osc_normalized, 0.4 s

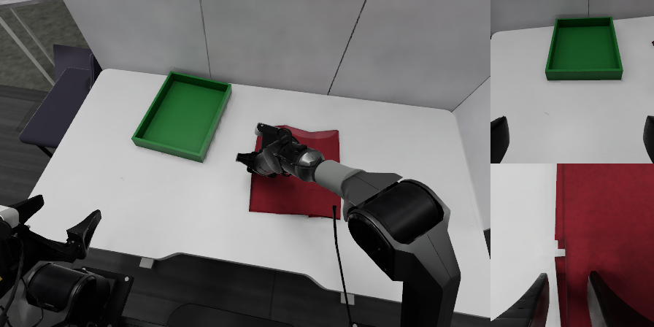R 376 9 33, 32 25 -92, 4 -97 -25, 27. L 113 306 261, 86 -2 -50, -5 -100 -5, 100. Camera 18 -21 708, 47 9 -88, 18 -98 0

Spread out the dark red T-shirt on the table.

[0.004, -0.001, -0.037, -0.012, -0.013, 0.016, 0.47, 0.000, 0.000, 0.000, 0.000, 0.000, 0.000, -1.00]
